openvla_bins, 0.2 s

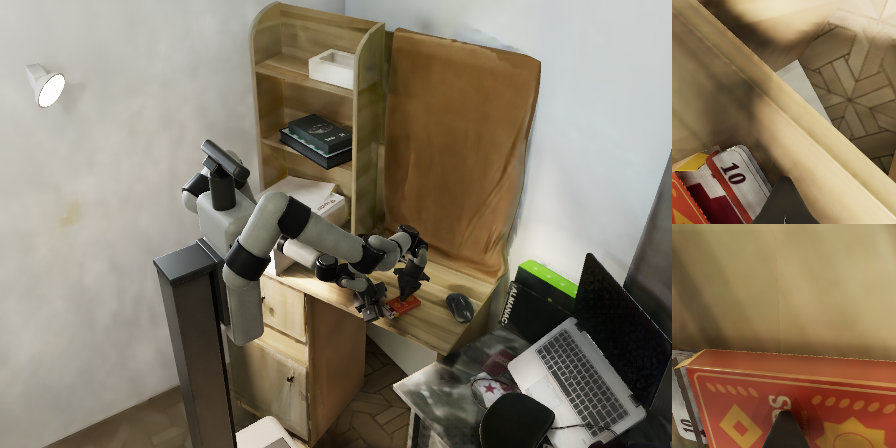R 207 229 1980, -29 87 40, 81 0 58, 0. L 140 274 1944, 47 72 51, -88 39 26, 0. Camera 1335, 0 -83 -56

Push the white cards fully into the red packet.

128 128 128 128 128 128 0 133 127 131 128 128 128 0
